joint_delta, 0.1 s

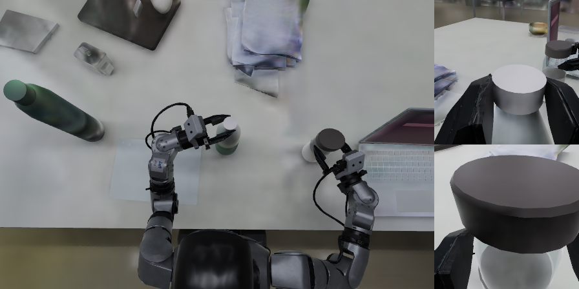R joints 5 -51 -21 5 48 10 42, 304 -307 136, 89 38 -24, 39 -92 -1, 66. L joints -45 13 6 -18 -11 54 -59, 329 -15 239, 35 -94 0, -94 -35 3, 35. Camera 146 7 850, 21 1 -98, 2 -100 -1

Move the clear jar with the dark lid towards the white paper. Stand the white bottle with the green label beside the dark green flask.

R517461444445560551481459 L459504517482488543503465
